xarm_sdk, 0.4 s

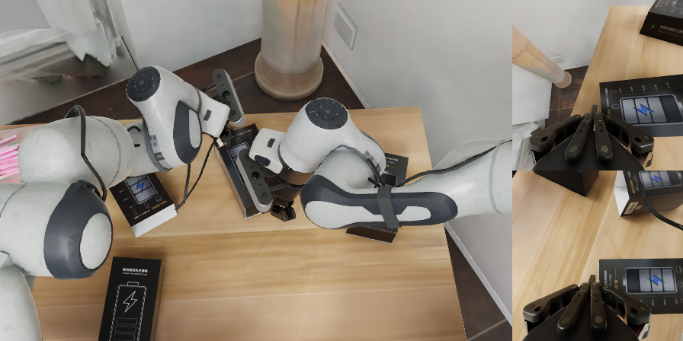R 508 -41 48, -5 27 -96, 93 37 6, 0. L 698 40 50, 24 -39 -89, -94 -32 -11, 0. Camera -31 -9 1274, 46 -1 -89, -2 -100 0
right.set_servo_cartesian([508.2, -41.3, 47.6, 176.4, -15.7, 112.7])
right.set_gripper_position(0)
left.set_servo_cartesian([698.0, 39.7, 50.2, -172.8, -26.6, -74.4])
left.set_gripper_position(0)

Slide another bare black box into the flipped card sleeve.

right.set_servo_cartesian([510.4, -44.4, 54.9, 174.3, -14.6, 112.4])
right.set_gripper_position(1)
left.set_servo_cartesian([698.2, 33.7, 48.8, -173.7, -26.0, -74.4])
left.set_gripper_position(2)
